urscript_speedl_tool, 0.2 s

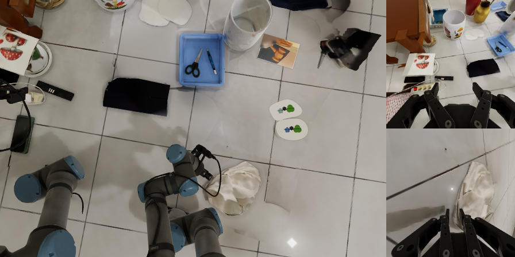R 72 1302 -101, 47 82 -33, 67 -57 -47, 29. L -610 920 233, 14 88 45, 95 2 -31, 87. Camera 1342, 0 100 9, 100 0 0

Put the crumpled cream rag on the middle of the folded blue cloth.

speedl(in_tool([-0.001, -0.007, 0.031, 0.00, 0.00, 0.00]), a=5) # right
rq_move(169) # right
speedl(in_tool([0.000, 0.000, 0.000, 0.00, 0.00, 0.00]), a=5) # left
rq_move(0) # left
